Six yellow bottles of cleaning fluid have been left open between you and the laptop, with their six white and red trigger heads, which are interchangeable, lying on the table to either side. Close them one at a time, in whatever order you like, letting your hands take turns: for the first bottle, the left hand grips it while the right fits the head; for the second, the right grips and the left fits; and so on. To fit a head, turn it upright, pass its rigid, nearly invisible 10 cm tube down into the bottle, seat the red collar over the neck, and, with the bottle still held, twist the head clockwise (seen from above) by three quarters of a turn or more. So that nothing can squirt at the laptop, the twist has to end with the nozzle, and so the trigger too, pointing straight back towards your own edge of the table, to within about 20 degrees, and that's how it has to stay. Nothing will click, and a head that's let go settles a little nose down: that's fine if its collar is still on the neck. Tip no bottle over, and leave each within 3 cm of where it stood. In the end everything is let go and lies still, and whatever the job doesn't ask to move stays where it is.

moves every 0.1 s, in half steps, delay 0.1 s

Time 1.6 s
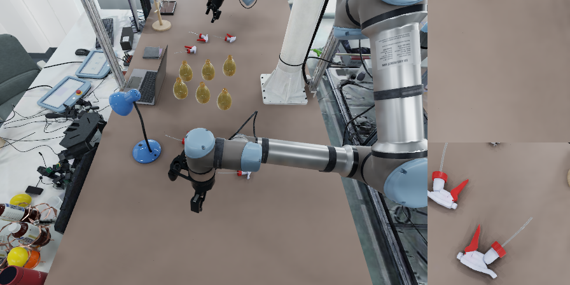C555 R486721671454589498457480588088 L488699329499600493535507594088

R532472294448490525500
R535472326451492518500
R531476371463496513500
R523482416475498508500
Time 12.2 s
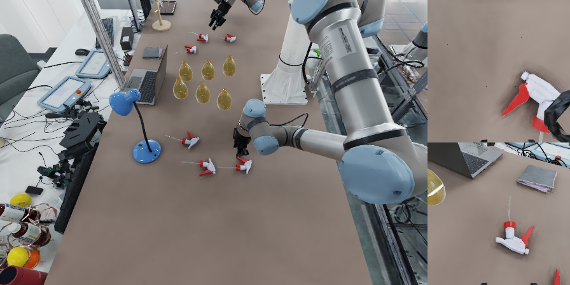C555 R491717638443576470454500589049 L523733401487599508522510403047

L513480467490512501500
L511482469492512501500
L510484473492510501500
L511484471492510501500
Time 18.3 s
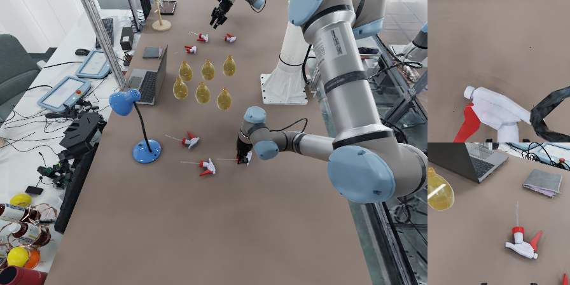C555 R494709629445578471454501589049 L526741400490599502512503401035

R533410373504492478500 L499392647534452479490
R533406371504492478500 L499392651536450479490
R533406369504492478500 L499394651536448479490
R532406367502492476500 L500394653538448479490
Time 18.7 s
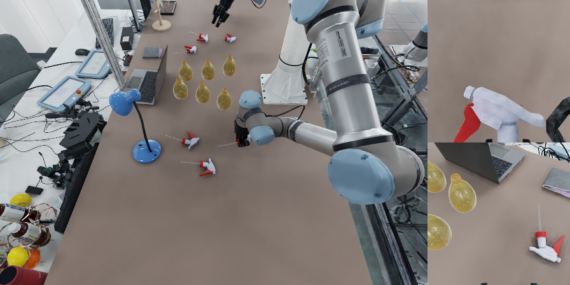C555 R498699616453583471451503587049 L526730415496599513530513405035

R532406367502492476500 L498394653538448479490
R525428397502494482500 L498418617529462483490
R525428397502494482500 L498418619529462483490
R525426393502494482500 L499418621529460483490
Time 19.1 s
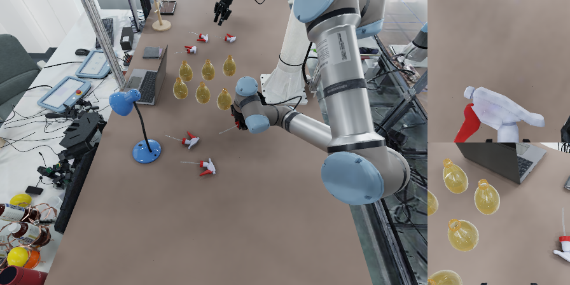C555 R501689601462588470449507586049 L526719432500596527550523416035

R528418383502494480500 L498410633533456483490
R529412373504492478500 L499404643536452481490
R532408367504492478500 L497398649536450481490
R532406365504492478500 L498396653538450479490
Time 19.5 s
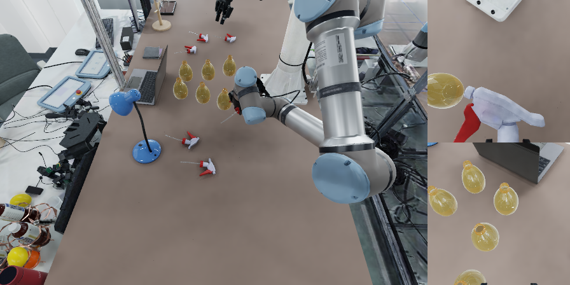C555 R504680588470591471448510585049 L526709447501592539565529430035

R532406363504492478500 L498396655538450479490
R525426395502494482500 L500420618529462483490
R525426393502494482500 L500420618529462483490
R524426391502494482500 L501418620531460483490
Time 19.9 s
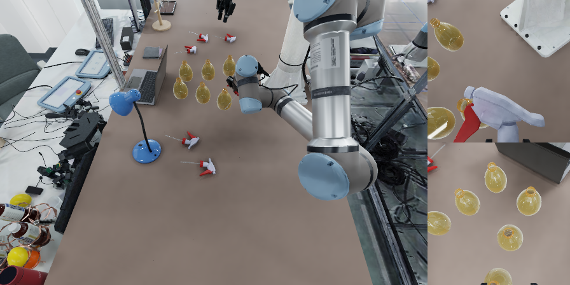C555 R508670572479594472446514583049 L525698464499585552580532449035

R527420379502494480500 L500412633532456481490
R529414369504494478500 L499404643536454481490
R532410363504492478500 L499400649538452479490
R532406361504492476500 L500398653538450479490
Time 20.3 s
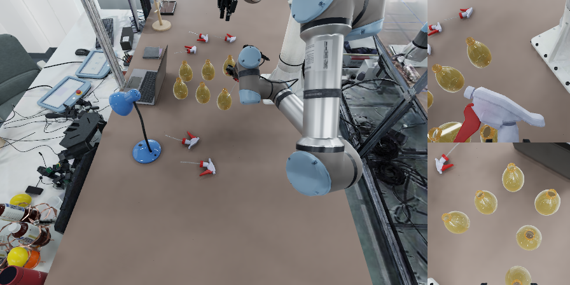C555 R511661558488595472446517582049 L525688479495578562590531468035

R534406358504492476500 L500396653538450479490
R535406356504492476500 L500396653538448479490
R535406356504492476500 L500396653538448479490
R535404356504492476500 L500396653538448479490
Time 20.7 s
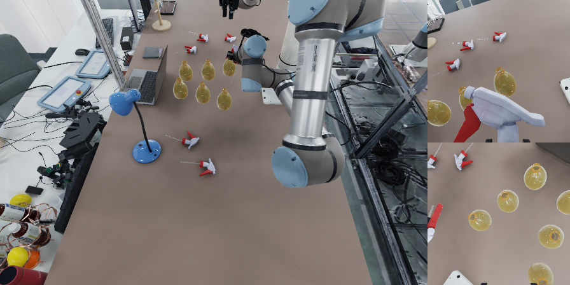C555 R514650542498597474445521581049 L525676497487568572596526493035

R528426389504492476500 L499414625538448479490
R521448424504492476500 L499432597538448479490
R514468457504492476500 L498450568538448479490
R508482477504492476500 L498460550538450479490
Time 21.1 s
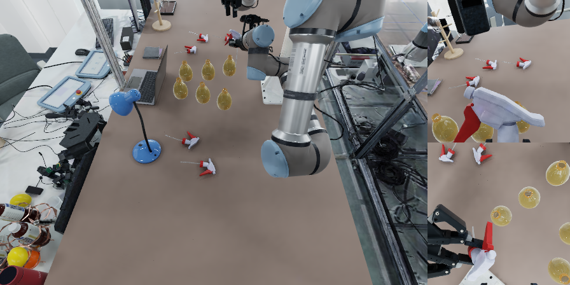C555 R518642528509597476445525580049 L524666513476558578597516517035

R503488490502492476500 L500466542540450478490
R503492494502492476500 L499470536540450478490
R502494496502492476500 L499472534538448479490
R502496498504492478500 L497474534538448479490
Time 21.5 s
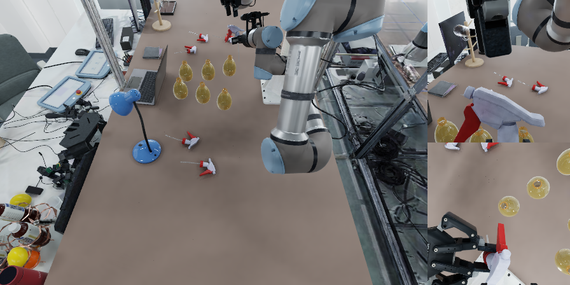C555 R518640526520596478445529578049 L524662518464548580592503539035

R502496498504492478500 L497474532538448479490
R502496498504494478500 L497476532538450479490
R502496498502494482500 L498482524529462483490
R500496498501496488500 L498480518521474488490
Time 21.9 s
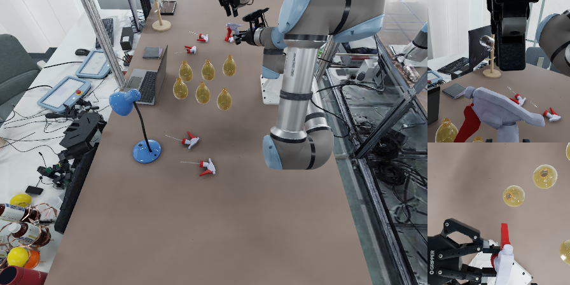C555 R519640526530593481446533577049 L524659522451540578581488557035

R500496498499498492500 L495478512511484493490
R500496498 L495478508506492495490
R500496498 L493476507
R500496498 L492474505
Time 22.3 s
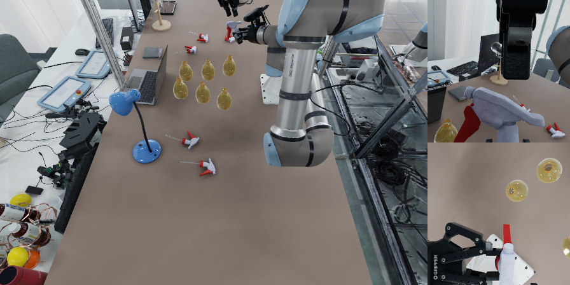C555 R519640526534592481446535576049 L523658524446537575575481563035

R500496498 L492474505
L490476505
L492478503
L492480503
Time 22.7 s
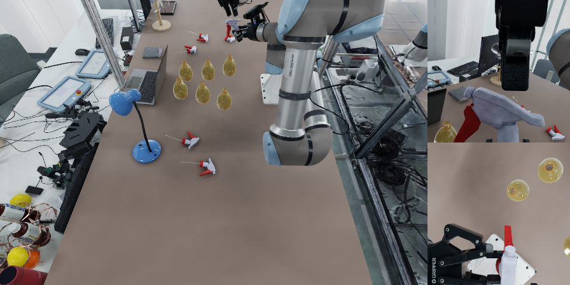C555 R519640526534592481446536576049 L523655525446537575575481563035

L492480503
L494482503
L494482503
L494484503
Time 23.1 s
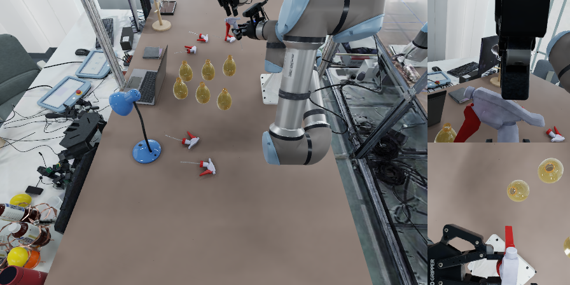C555 R519640526534592481446536576049 L522653525446537575575481563035

L494486503
L494486501
L496486500
L496486500
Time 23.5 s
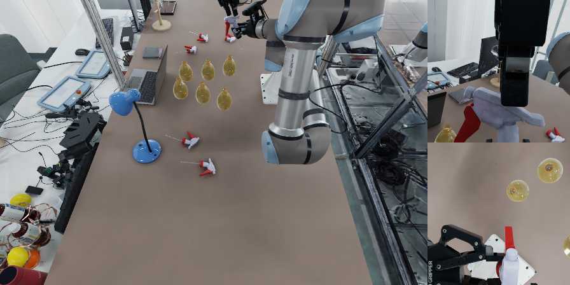C555 R519640526534592481446536576049 L522652525446537575575481563035

L496486502
L496488502
L496488502
L496488500
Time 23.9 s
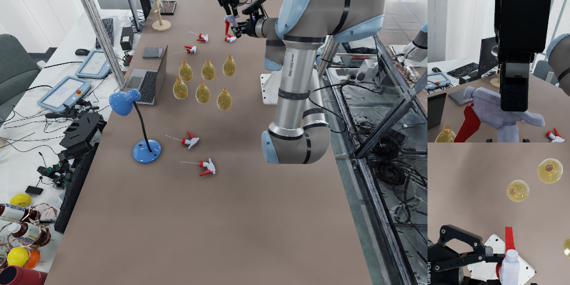C555 R519640526534592481446536576049 L521651526446537575575481563035

L496486500
L494486501
L496488500
L496490500
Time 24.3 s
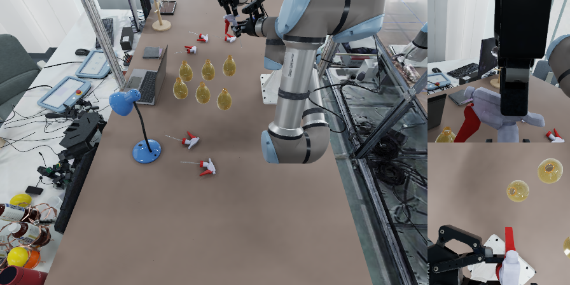C555 R519640526534592481446536576049 L521650526446537575575481563035

L496492500
L498492500
L498494500
L498494500
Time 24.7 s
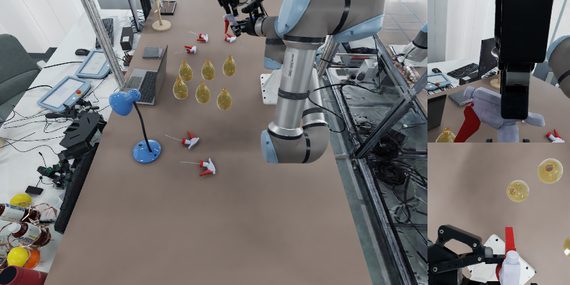C555 R519640526534592481446536576049 L521650526446537575575481563035

L498496500
hold
hold
hold
